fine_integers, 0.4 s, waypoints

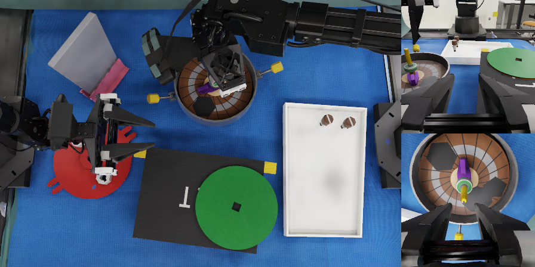R 127 -25 148, 0 0 -100, 93 37 0, 29. L -1 103 140, 0 -100 0, -100 0 0, 30. Camera -141 -7 792, 21 2 -98, 1 -100 -2
12667,-2461,14756,17654,25963,-72,2884,-73,10315,13978,12128,-12087,12085,3030

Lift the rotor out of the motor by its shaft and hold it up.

12697,-2408,12593,16950,26464,84,2836,-69,10315,13977,12128,-12086,12086,2984
